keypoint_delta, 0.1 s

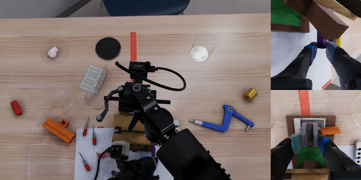R 7 748 230, 2 97 25, 100 -1 -7, 24. L 48 776 74, 66 54 52, 68 -72 -10, 14. Camera 814, 0 94 33, 100 0 0

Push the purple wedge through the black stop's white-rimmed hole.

R500500500511500499489500501 L502500508490510501510490498
